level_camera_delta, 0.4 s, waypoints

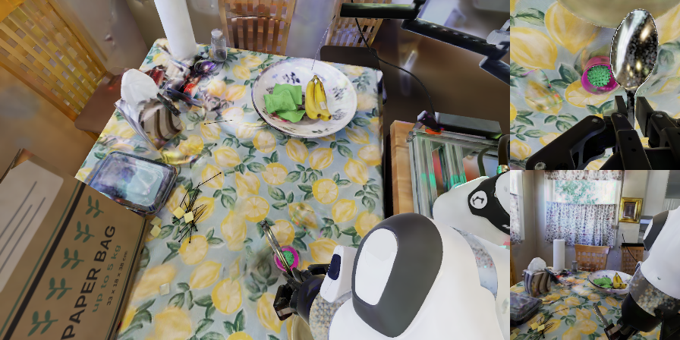R 78 514 23, -20 93 32, -87 -2 -49, 16. Camera 638, 0 89 45, 100 -1 0

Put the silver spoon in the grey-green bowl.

R545491438513497505484
